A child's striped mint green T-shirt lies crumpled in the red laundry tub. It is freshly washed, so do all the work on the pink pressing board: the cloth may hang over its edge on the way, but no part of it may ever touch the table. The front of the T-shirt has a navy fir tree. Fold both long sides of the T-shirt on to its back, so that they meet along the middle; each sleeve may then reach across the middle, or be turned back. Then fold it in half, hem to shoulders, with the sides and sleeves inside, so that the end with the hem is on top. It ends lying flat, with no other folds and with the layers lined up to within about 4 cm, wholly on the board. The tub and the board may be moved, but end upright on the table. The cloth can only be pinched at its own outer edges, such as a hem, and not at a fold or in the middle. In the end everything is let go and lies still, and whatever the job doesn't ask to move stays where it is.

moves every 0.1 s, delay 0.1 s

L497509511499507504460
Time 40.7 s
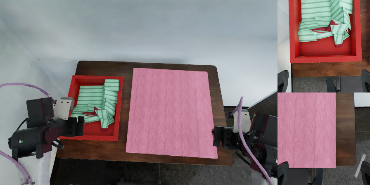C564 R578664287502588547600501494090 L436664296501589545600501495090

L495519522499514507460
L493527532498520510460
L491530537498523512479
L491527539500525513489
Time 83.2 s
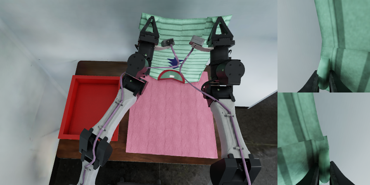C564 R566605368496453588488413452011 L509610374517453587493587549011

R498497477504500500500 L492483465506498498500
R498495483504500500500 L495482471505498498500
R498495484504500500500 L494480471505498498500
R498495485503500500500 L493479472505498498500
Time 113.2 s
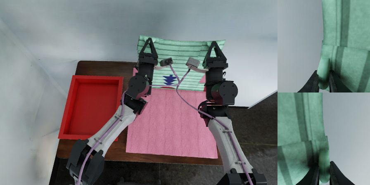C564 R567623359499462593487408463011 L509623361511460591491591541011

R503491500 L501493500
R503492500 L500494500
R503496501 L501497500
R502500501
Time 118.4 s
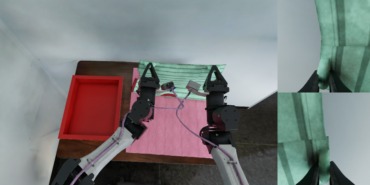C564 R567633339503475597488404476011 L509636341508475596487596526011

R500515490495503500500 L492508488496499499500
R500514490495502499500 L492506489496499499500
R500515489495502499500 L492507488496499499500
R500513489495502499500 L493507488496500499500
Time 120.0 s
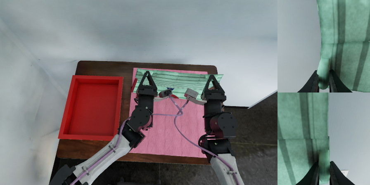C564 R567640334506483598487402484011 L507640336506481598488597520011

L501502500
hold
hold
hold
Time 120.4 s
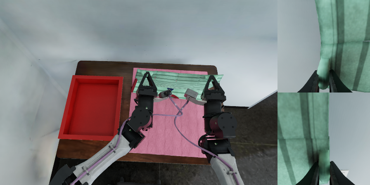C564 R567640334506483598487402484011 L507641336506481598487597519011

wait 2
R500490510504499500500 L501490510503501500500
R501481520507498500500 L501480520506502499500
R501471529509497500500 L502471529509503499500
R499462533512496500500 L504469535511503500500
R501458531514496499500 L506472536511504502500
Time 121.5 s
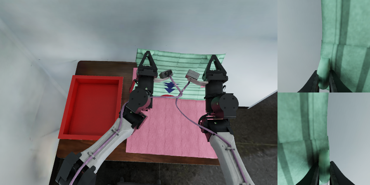C564 R567627351503470595486406470011 L507625352507467594491594534011

R502479527508497500500 L507489530506504503500
R502482527507497500500 L507493530505503503500
R503483527507497500500 L507494531505503503500
R503484525506497500500 L507496530504503503500
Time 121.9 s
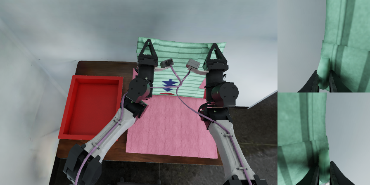C564 R567622359501465594486407465011 L508620360508460591493591540011

R503486522506497500500 L506500528503503504500
R503488519505498500500 L506503524501502504500
R503491513504498501500 L505505518500502504500
R503493512504498501500 L506505517500502503500
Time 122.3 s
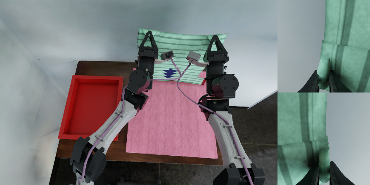C564 R567619364500462592486409462011 L508617365509458590493590543011

R503493512503498501500 L505505517500502503500
R503493513503498501500 L504505518501501503500
R503494514503498501500 L503507519500501503500
R503496514503498501500 L503508519500501503500
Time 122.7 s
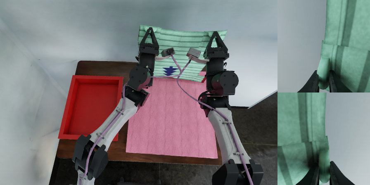C564 R567617366500460591486409460011 L509616367510456589494589544011

R503497514502498501500 L504508518500501503500
R504499511 L504508515500501503500
R504499508 L504510512499501503500
R504500506 L503510510499501503500
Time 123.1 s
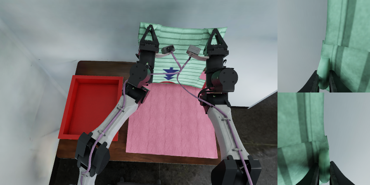C564 R567617368500459591486410459011 L509615370510456589493589545011

R503500506 L503510510499501503500
R503500506 L503509510
R503501505 L502509510
R502501503 L502509509
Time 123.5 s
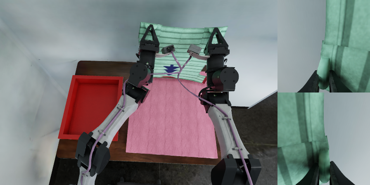C564 R568617370499458591487410458011 L510616370511456589493589545011

L501507506
R499498500 L501503502
R499497499
L500496498
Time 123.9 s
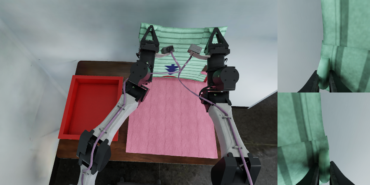C564 R568617370499458591487410458011 L510619372512457590491590544011

L499496498
L499497499
hold
hold
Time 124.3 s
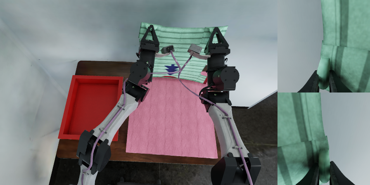C564 R568617370499458591488410458011 L510618372512457589491589544011

hold
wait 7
R501503494 L500502493
R501506488498501500500 L499504487499499500500
R500509482497501500500 L499507481498499500500
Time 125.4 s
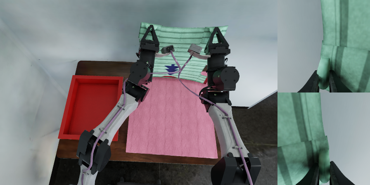C564 R568618370499458591488410458011 L510620372512457590491589544011

R500506476497501500500 L497504475497499500500
R501495470499502500500 L495493470
R502490468 L494486467501499497500
R501491470501502500500 L493486469502498496500
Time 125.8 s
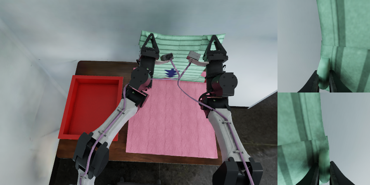C564 R568623365499463593488408463011 L510625367514463592489591539011

R501495473 L493491472501498497500
R500499476499502500500 L494495475500498498500
R500500477 L494497476
R499499476499502499500 L494497476499498498500
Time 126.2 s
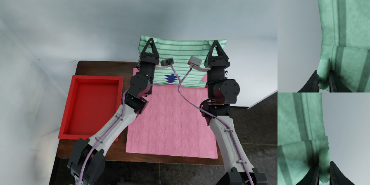C564 R568623359500464593488407464011 L510625362513463592489592538011

R500499476499502499500 L494496475499498498500
R500499475 L494496475499498498500
R500501476498502500500 L494496475
R500502477 L493497475
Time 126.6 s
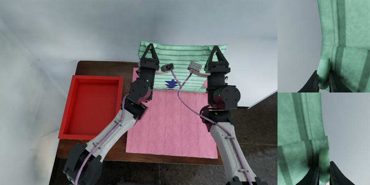C564 R568624354501465594487407466011 L510626356512465593489593536011

R499502477 L494498476500498498500
R500504479497502499500 L494498477499498498500
R500504481497502499500 L494497479
R500504483497502499500 L493497480
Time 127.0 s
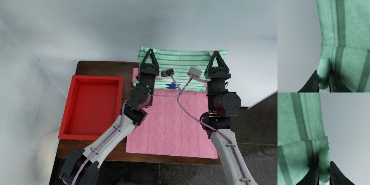C564 R568624349501466594487407466011 L510627351511467594489593535011

R500505487497501499500 L493497485
R500506488497501499500 L494497485
R500507488497501499500 L495497485500499499500
R500507486497501500500 L496498483
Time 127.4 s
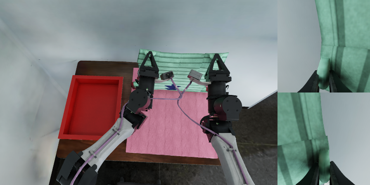C564 R568625346501467594487406467011 L509628349511467594489593534011

R500506486497501500500 L495497483500499499500
R500504488 L495496486
R500503491 L495496489
R500504494 L495496490
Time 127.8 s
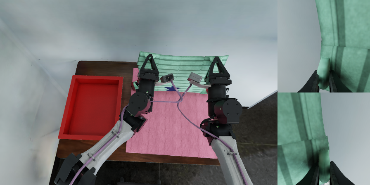C564 R567625344501467594487406467011 L509628347510468594488594533011

R500505494497501499500 L495496491
R500505494 L496496491
R500504494 L496495492
R500502495 L497496495
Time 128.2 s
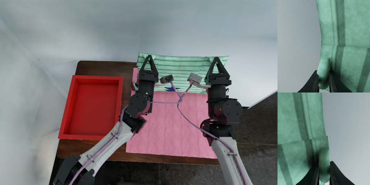C564 R567626343502468595487406469011 L508628345510467594489594534011

R500501497 L499499498
R501503499
R501504501 L501503501
R500502501 L501503501
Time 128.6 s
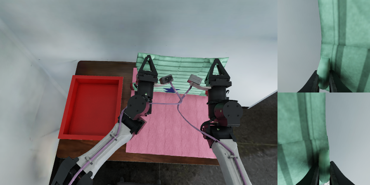C564 R567627343502469595486406470011 L507627345509467594489593534011

L501502501
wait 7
R500504504499501501500 L501506505498499500500
R501509508498501501500 L501511508496499500500
R501514511496501501500 L501516512495499500500
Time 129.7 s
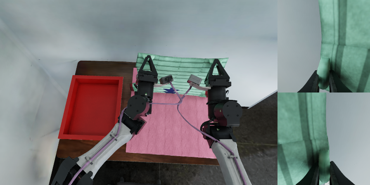C564 R567627343502470595486406470011 L507627345509467594489593534011

R501519515495501501500 L502520515493499500500
R501516513495501501500 L503519514494499500500
R501516513495501501500 L503519515494499500500
R500513512496501501500 L502516515495499499500
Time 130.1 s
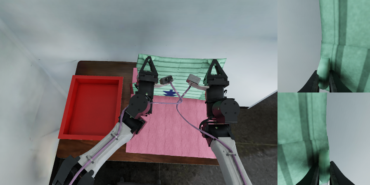C564 R568631345504474596486404474011 L508631346509471595488595530011

R500512512496501501500 L501514515495499499500
R500510511497500501500 L500511513496499499500
R500507510497500501500 L499511513496499499500
R500505510 L499511513496499498500
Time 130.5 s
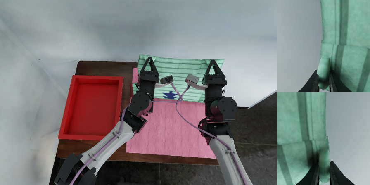C564 R568634347504477597486404478011 L509634348509474596487595527011

R500506510498500501500 L499512514496498498500
R500508511497500501500 L499513514496498499500
R500507510 L499511512496498499500
R500504508 L498509511497499499500
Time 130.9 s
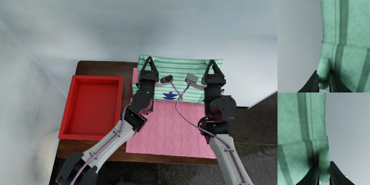C564 R568636348505479598486403480011 L509636349508476597487596525011

R500502506 L498505509
R500501506 L498504509
R500501506 L499504508
R500501506 L499504508
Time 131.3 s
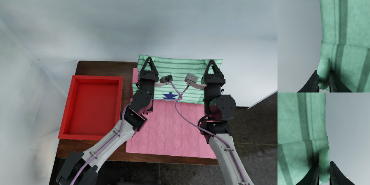C564 R568636349505479598486403480011 L509636350508477597488596524011

R500501504 L499504507
R500501502 L500504504
L501503502
hold
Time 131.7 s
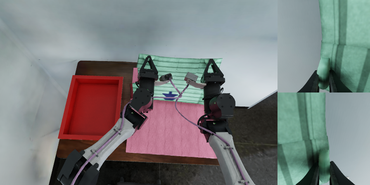C564 R568637350505480598487403480011 L508638352507478597488597523011

hold
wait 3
R500501492 L500501492
R500502484 L500502484
R499504477499501500500 L499503476499500500500
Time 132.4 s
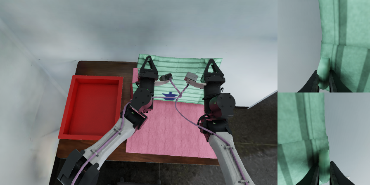C564 R568637349505480598487403481011 L508638352507478597488597522011

R499503470 L497501470
R498499467 L495492466
R499499467 L492487465502499498500
R499503470499500500500 L491490467502498498500
